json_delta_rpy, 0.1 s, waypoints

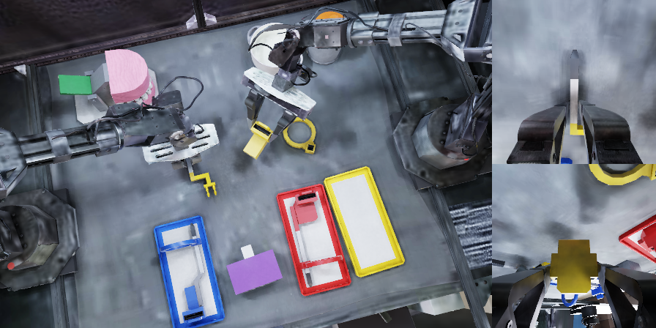R 100 -74 95, -46 39 -80, -74 -66 11, 44. L 88 100 27, -1 3 -100, 5 -100 -3, 8. Camera -159 20 887, 24 -5 -97, -23 -97 -1

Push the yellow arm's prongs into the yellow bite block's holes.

{"right": {"position": {"x": -0.4, "y": -0.2, "z": -0.7}, "rotation": {"roll": -0.2, "pitch": 0.3, "yaw": -0.1}, "grip": 0.00}, "left": {"position": {"x": 1.9, "y": -6.8, "z": 29.0}, "rotation": {"roll": -1.2, "pitch": -0.4, "yaw": 0.2}, "grip": 0.00}}
